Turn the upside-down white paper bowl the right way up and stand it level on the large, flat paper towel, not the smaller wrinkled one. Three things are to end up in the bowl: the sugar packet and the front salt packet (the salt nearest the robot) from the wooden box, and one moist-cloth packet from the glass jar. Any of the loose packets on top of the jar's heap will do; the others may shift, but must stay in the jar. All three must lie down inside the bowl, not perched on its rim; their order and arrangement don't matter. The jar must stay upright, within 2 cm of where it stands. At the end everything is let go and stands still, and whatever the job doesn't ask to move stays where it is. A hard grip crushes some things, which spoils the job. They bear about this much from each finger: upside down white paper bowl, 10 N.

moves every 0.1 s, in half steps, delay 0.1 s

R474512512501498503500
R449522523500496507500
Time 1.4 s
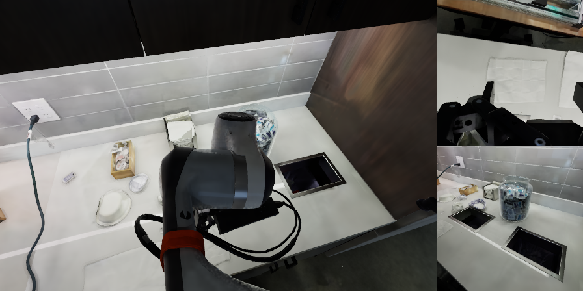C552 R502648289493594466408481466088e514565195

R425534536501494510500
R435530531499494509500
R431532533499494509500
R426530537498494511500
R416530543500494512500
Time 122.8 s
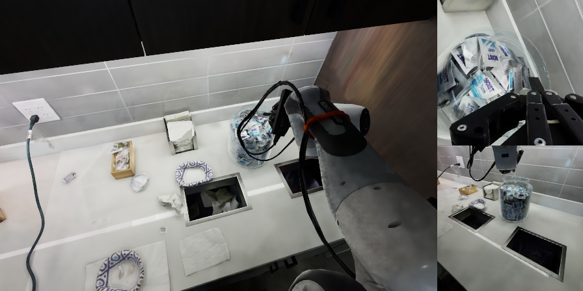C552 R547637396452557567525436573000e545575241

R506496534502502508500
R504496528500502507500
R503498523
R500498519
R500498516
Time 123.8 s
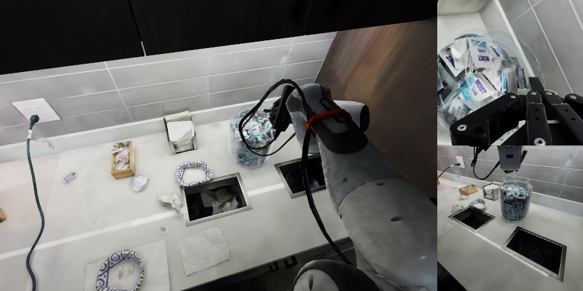C552 R547636400451555567528437572000e548578244

hold
hold
hold
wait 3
R487514506486498503500
R476528513473496507500
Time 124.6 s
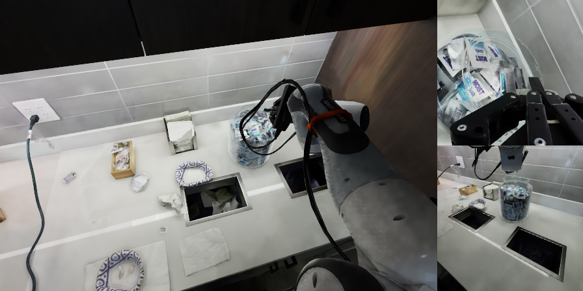C552 R548637400451555567529437573000e548579246

R465538523462494512500
R459542529459492515500
R461542530456492518500
R465544531454492519500
R466544529455492517500
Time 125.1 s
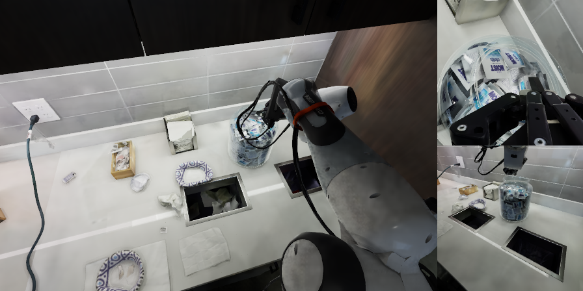C552 R540645404446568549529460587000e547584256

R467542527457492514500
R468538523462492510500
R473530519466494506500
R477520514472494504500
R488506509482496503500
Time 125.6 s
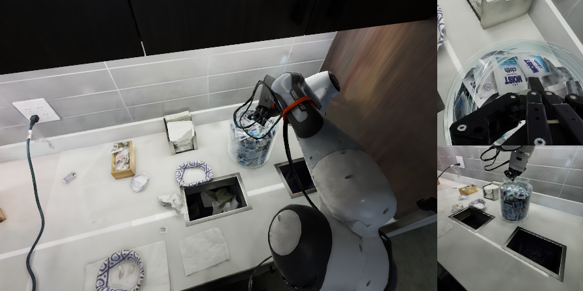C552 R533654407442576530527483595000e547595268

R491500507486496503500
R495498501488496504500
R493500500486494503500
R490500501486494503500
R487502502487494502500
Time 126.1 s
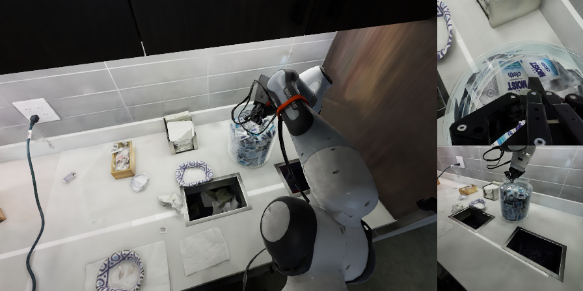C552 R531657407442579522525491596000e545600274

R486502503487496502500
R492496502492496502500
R496492502495496504500
R502486501
R504486498
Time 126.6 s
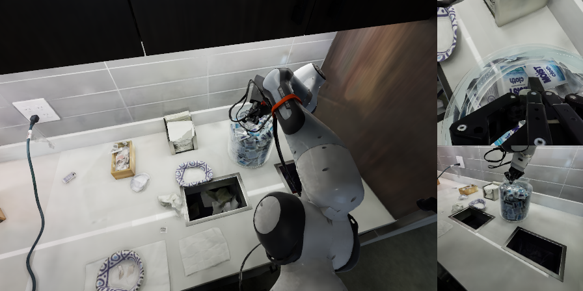C552 R528659408443580517524496597000e544604278

R504484498
R502484497
R501486498
R498490499
R497496501
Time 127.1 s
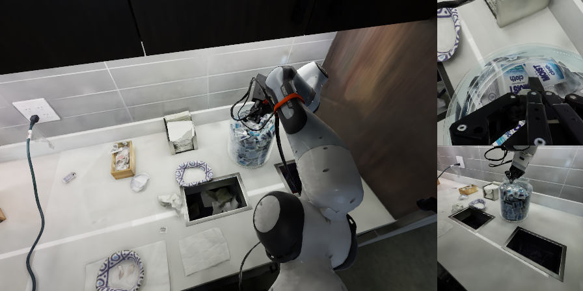C552 R529657408442580516523497597000e544605279

R496500500
hold
hold
hold
hold
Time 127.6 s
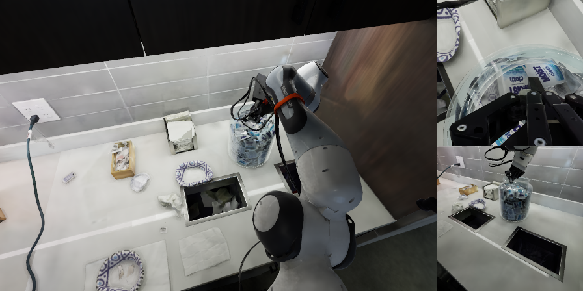C552 R529658408441579516523497597000e543606279

hold
R496506500497502493500
R491514499494502487500
R490520501491504483500
R492524502492506479500
R501518510496506479500
R509510517501508479500
R519506519504508481500
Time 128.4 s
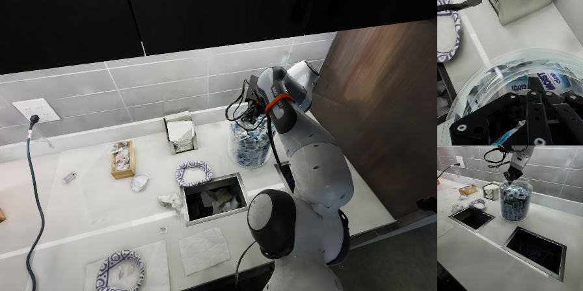C552 R525661409446583514523499597000e541606281

R524504522509508482500
R526504523510506483500
R525506520510504483500
R523510516510504483500
R523512516510502483500
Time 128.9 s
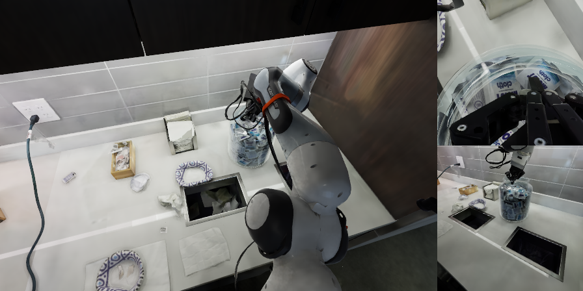C552 R528661413450585520526493596000e540605281

R524508507514498485500
R523504500516492484500
R524498491521488485500
R523490481523484486500
R520486475523478486514
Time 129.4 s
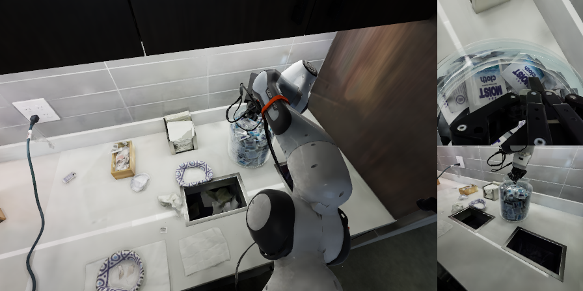C552 R531660417453584527523482596000e541604279

R515488472522474483500
R508494475520466479500
R505500480519460476493
R503506483519454472490
R502508485517452471492
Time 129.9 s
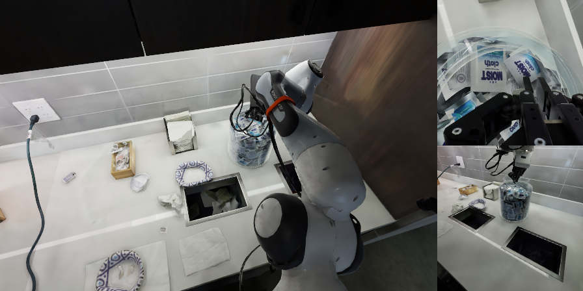C552 R533658415455584529502468595004e543601276

R504508486516450470506
R504508489515450472506
R507506492516450473500
R508504498518450474500
R506504501518448474500
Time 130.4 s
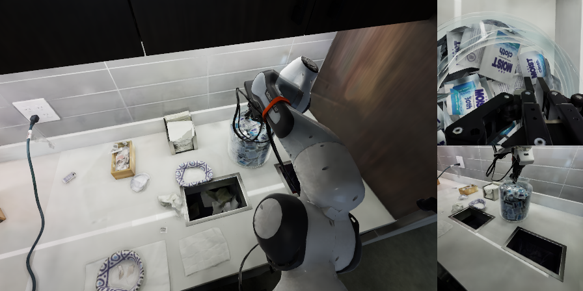C552 R533658413460588526470461587010e543601277

R506504501517448475500
R505504503517448475505
R506504506517448475505
R506504506518448474500
R506504506518448474500
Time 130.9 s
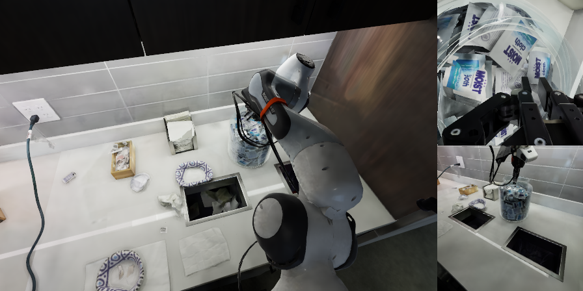C552 R533659413465591524441459570015e542602277

R506502506518448474500
R504502505516448473500
R504500505512462479500
R502500504508476486500
R502500504505486491500
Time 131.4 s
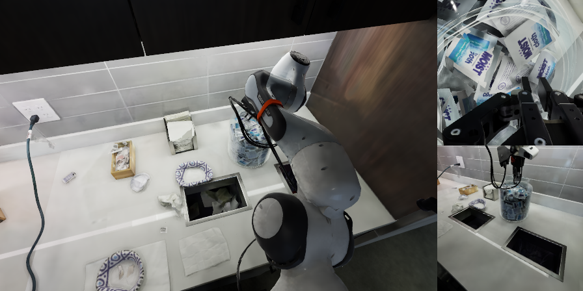C552 R534659414470593524422462550015e542602278

R503500502504490493500
R503500502503492495500
R503500502503492495500
R503500502502494497500
hold
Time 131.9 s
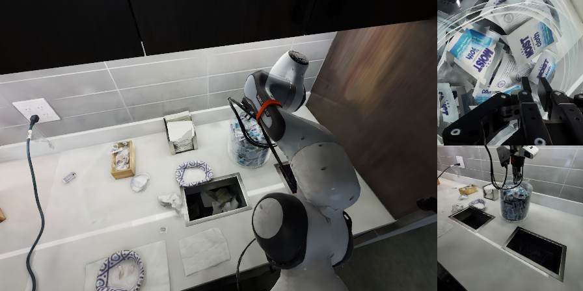C552 R534659414471593524419463546015e542603278

hold
hold
hold
hold
hold
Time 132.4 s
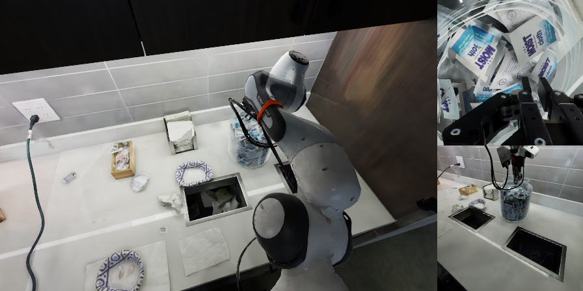C552 R534659414471593524419463545015e542603278

hold
R496506500499500502500
R493512500498500503500
R488516500499500509500
R487518502501500514500
R486512503506500525500
R485506505512500535500
R484500507513500536500
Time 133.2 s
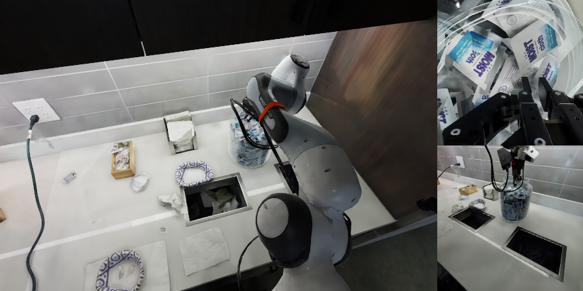C552 R533662414464590524421457545015e545605278

R481500508514502532500
R475500506511502521500
R466500506508502514500
R467500504505500508500
R471498501504500505500
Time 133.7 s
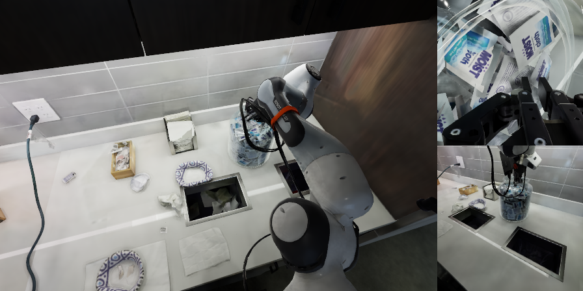C552 R532662415454584528427446542015e549608277

R478500501
R483500501
R486502501
R487500499
R489502498
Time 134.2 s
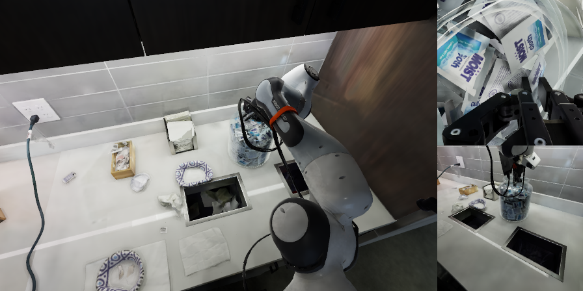C552 R530661416452583529428444541015e549607276

R496500495
R497498493
R497498493
R499498495
R498498496
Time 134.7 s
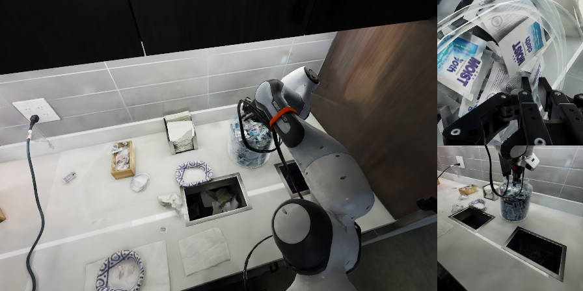C552 R530662415452583530429444541015e550607276

hold
hold
hold
hold
hold
R499500502499500502484
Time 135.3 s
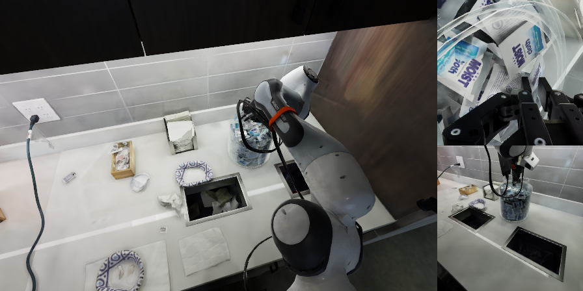C552 R530662415453583529428444541015e549606275

R499500502499500502484
R499500502499500502487
R504502500498500499494
R506504501498502499495
R509506501
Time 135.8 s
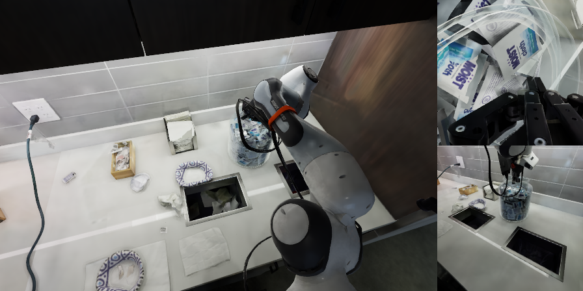C552 R528661415452583530428444541003e549606275

R509506501
R509506501
R509506501
R509506501
R509506501
R507506500
R506506501
R504506500
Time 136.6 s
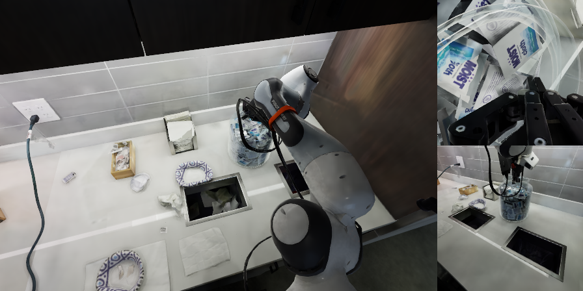C552 R529661415452582530429443542003e549606275

R504506500
R504506500
R504506500
R503506499
R503506499
R503506499
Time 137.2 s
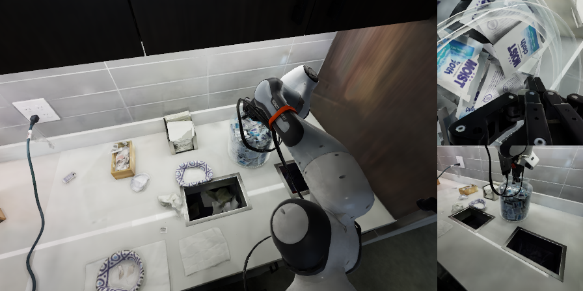C552 R529661415452583529429444542003e549606276

R503506499
R503506499
R503506499
R503506499
R505498496
R509492493
R512486488
R514480485
R522472483503504499497
R527464481507510497497
R521466480507508497497
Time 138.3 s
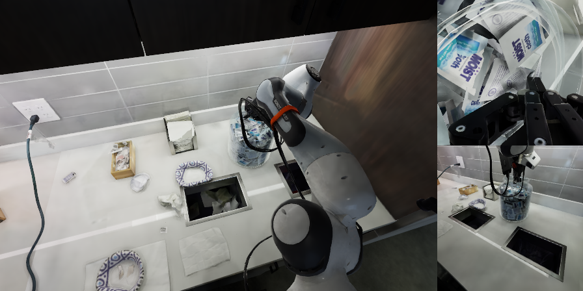C552 R533659415453583531429444543003e550606275

R507472481505506496497
R494478483
R492482486
R489484487
R487486487
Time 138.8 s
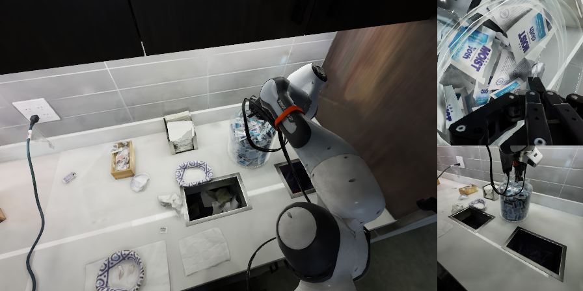C552 R536657415455583533430444544002e551603272

R484488488
R480494486
R478502489
R480506495
R485506498
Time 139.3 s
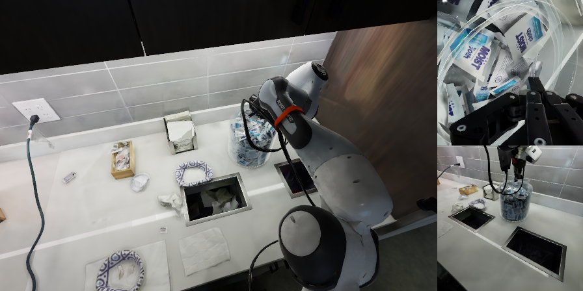C552 R535655413457584534429445544001e551601270

R488506500499498506499
R493504500
R497502501
hold
hold
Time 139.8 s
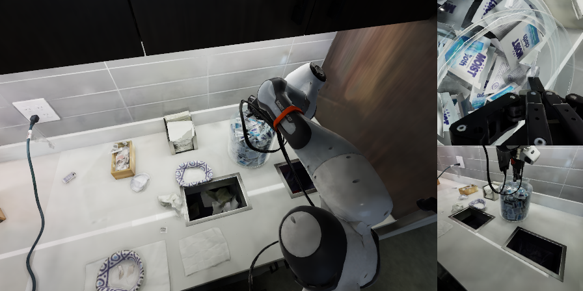C552 R534656413456583534430444544001e551600270

hold
hold
hold
hold
hold
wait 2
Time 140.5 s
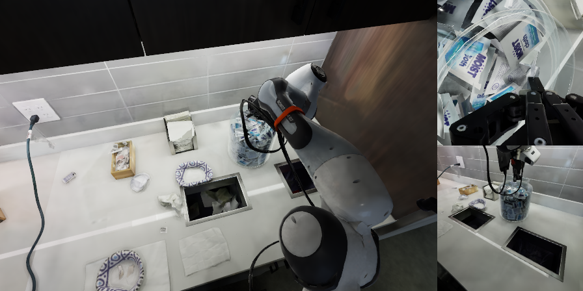C552 R534656413455583534430444544001e552601270

hold
hold
hold
hold
hold
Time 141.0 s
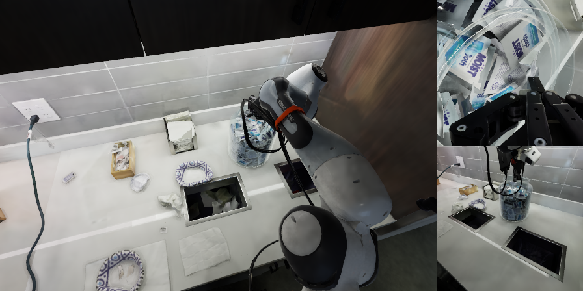C552 R534656413454582533430444544001e552601270

R514486497506508501499
R528470491511516504499
R542450481517522517499
R548434466520524528499
R551422446521522536500
R548414435522520537500
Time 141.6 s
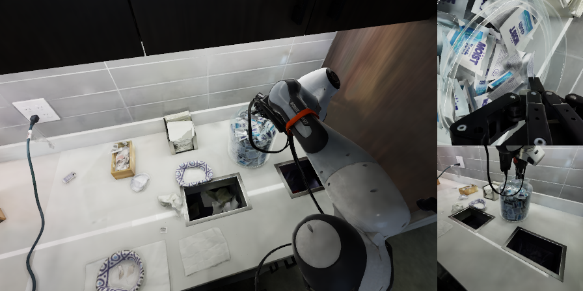C552 R541648411448573544442432544000e558600262

R534414427523516535499
R523418423524514533499
R483444420517498522499
R449468418510482511499
R438488437505478503499
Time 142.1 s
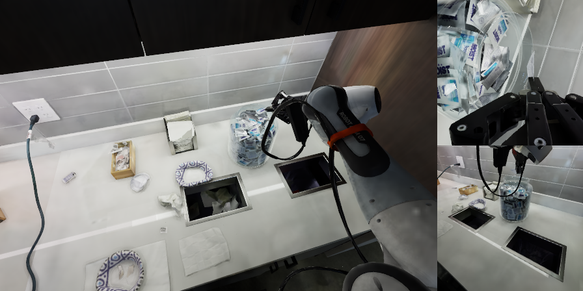C552 R548634398437557553456418537000e567596246

R420498443502472501499
R414502441500470500499
R413504436498468499499
R413506431499468497499
R415508428498466496499
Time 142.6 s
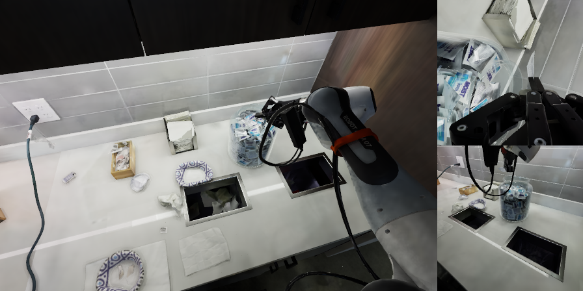C552 R534634388428557539449418527000e568596243

R417508429499468495499
R416512431499468495499
R416518431497468493499
R416522431497468493499
R415528435498468492499
